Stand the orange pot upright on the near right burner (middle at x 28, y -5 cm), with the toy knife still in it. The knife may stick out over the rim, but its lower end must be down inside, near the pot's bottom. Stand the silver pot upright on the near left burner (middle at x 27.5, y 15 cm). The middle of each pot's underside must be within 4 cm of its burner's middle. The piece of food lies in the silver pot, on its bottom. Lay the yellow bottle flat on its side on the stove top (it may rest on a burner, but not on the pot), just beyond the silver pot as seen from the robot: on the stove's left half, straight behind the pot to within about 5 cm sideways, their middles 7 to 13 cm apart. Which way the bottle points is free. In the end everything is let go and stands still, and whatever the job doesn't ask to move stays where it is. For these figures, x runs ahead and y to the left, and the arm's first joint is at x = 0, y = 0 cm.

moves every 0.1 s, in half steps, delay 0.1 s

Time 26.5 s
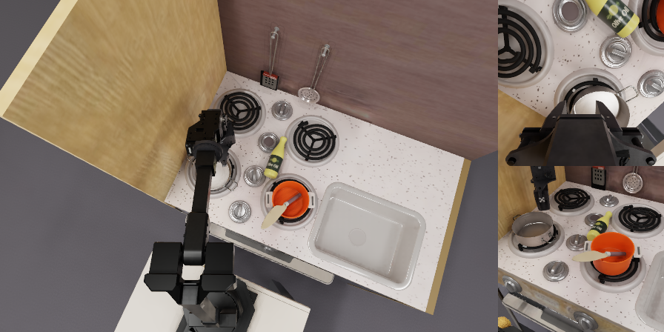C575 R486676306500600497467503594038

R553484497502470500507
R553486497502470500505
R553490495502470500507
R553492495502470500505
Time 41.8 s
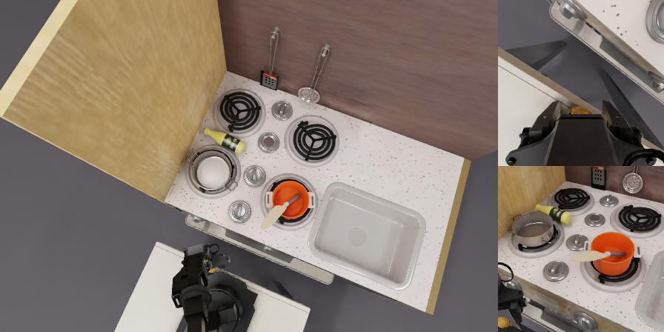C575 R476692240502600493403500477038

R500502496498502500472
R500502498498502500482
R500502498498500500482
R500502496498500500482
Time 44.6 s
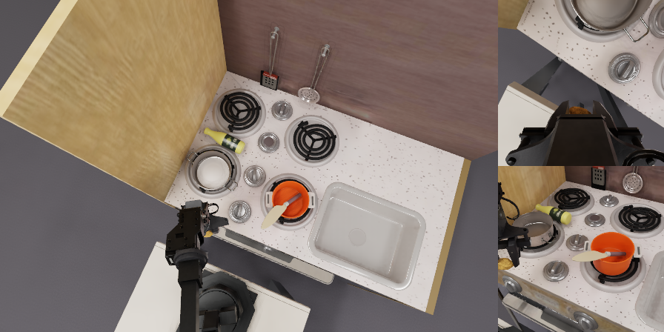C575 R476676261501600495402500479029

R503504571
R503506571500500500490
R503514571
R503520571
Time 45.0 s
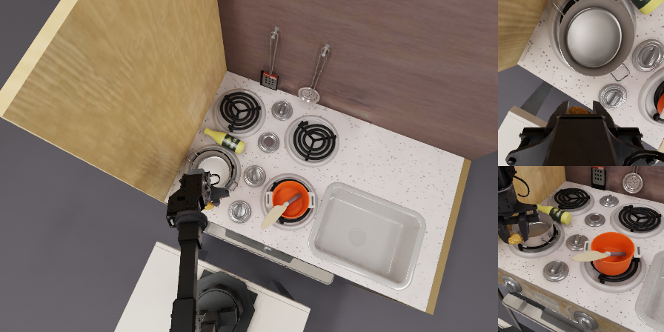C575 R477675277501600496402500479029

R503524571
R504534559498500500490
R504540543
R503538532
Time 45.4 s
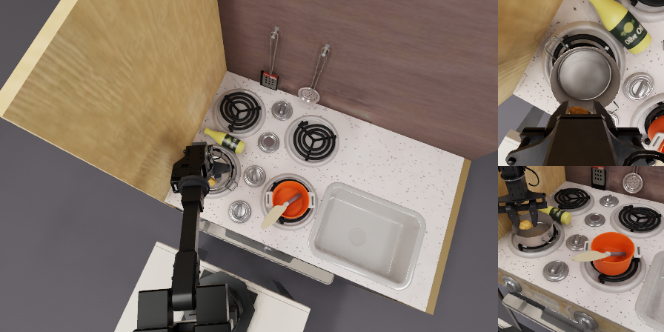C575 R477679289501600496402500479029

R501532526
R500530518
R501530510
R500526504
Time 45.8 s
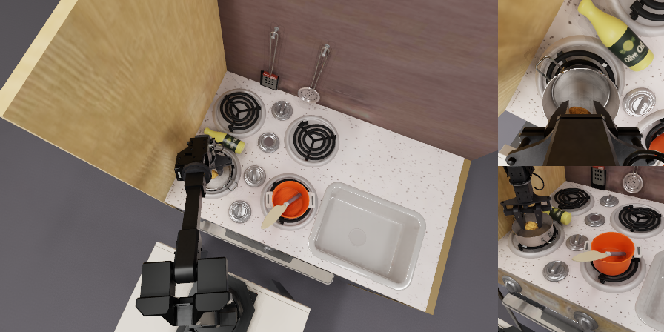C575 R477684293501600495402500479029

R500522504
R500518502
R500520500
R500522500
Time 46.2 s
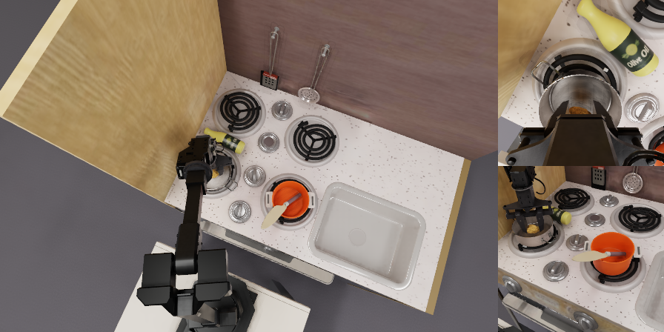C575 R477687294501600496402500479029

R500522500
R500516500500500500514
R500510498500500500514
R500508498500500500511
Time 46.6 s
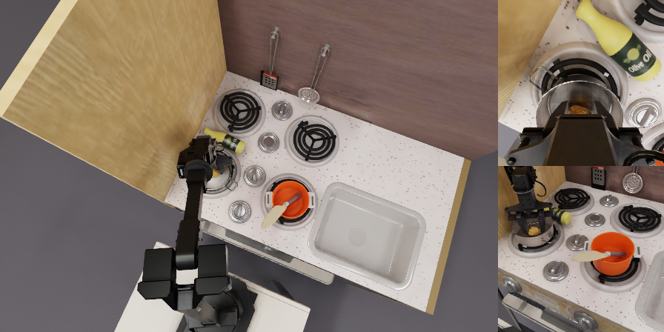C575 R477688295501600497402500479036

R500506498
R500506500
R500508500
R500506498
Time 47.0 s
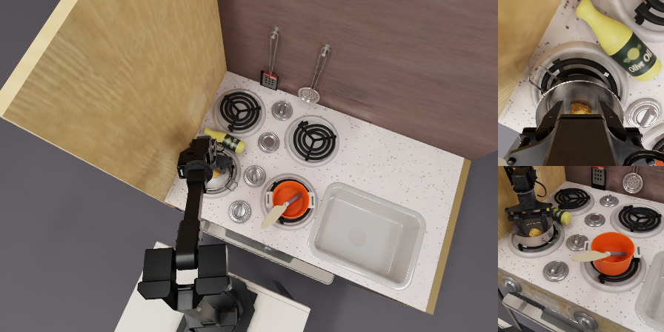C575 R477688295501600497402500479042

R500504498
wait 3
R500484500
R500466502
R500438502502500500505
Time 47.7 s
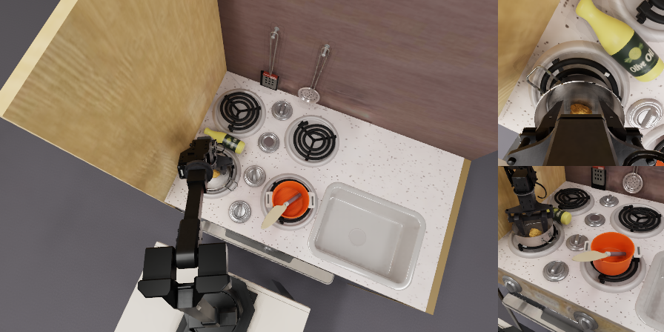C575 R477689294501600496402500479042

R499414506504500500505
R507414489506500501510
R511426467504500500508
R516444457502500500506
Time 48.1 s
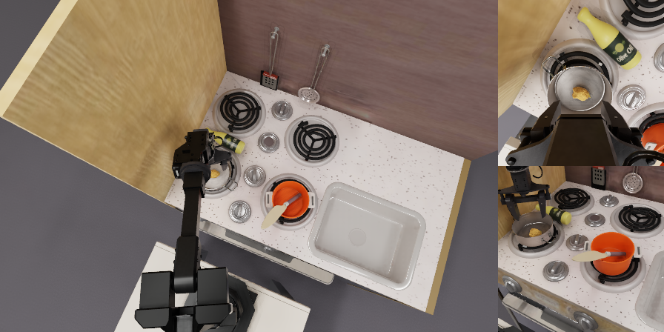C575 R478675293501600497402500479052

R518464458
R516476459
R513480465
R511480473
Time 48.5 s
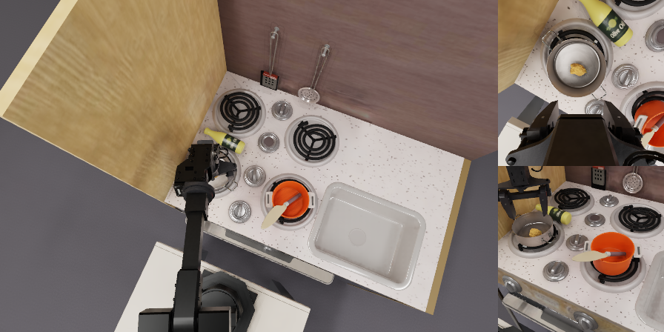C575 R481669285501600497402500478055

R506486480
R506488484
R506490482
R506490482
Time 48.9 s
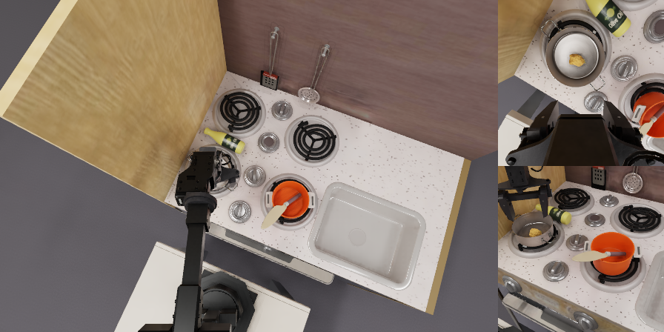C575 R482667282501600497402500478055

R508492483
R508492483
R506490484
R503492490
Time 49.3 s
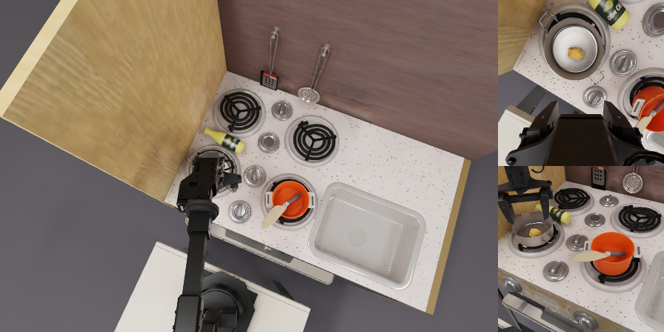C575 R483667279501600497402500479055

R501496494
R500496496
R500496496
R500496496
R500496496
R500496496
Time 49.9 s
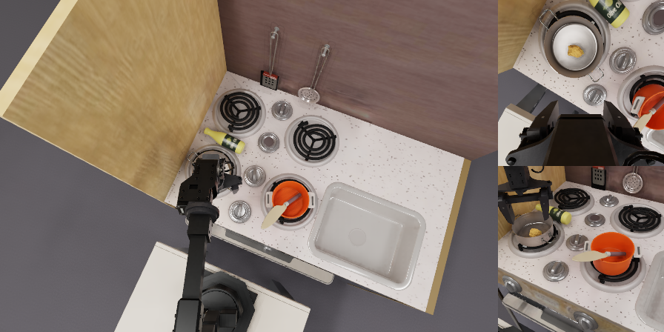C575 R483666279501600497402500479055

hold
hold
hold
hold
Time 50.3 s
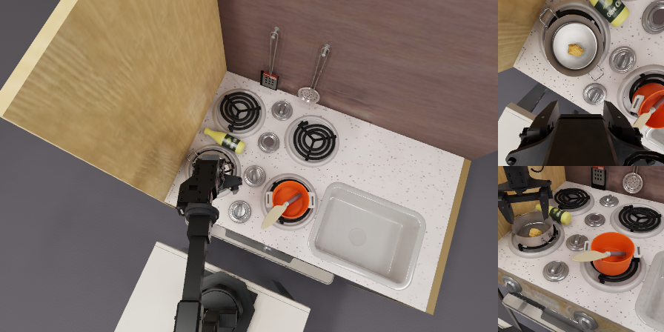C575 R483666278501600497402500479055

hold
hold
hold
hold
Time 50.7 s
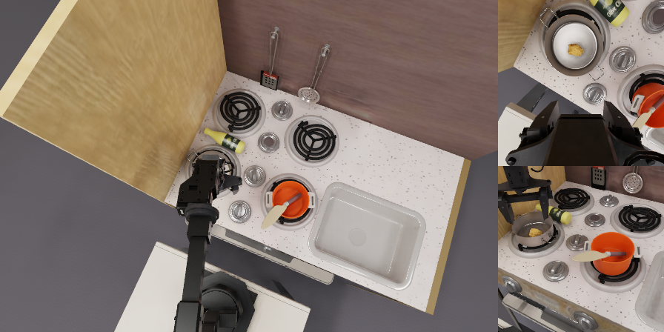C575 R483666278501600497402500479055

hold
hold
hold
hold
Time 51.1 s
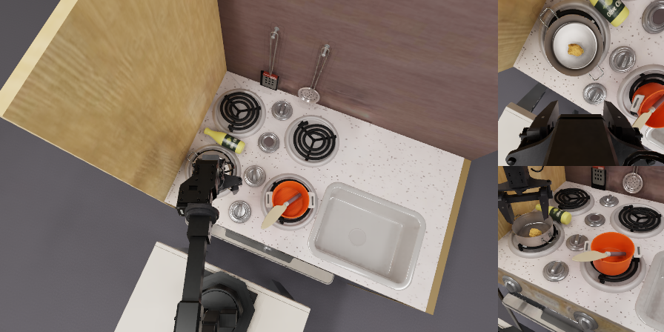C575 R483666278501600497402500479055

hold
hold
hold
hold
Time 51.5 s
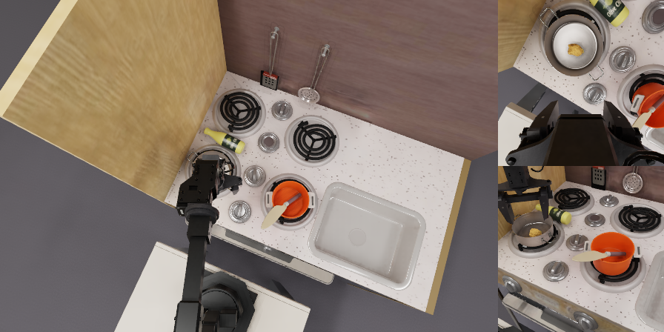C575 R483666278501600497402500479055

done
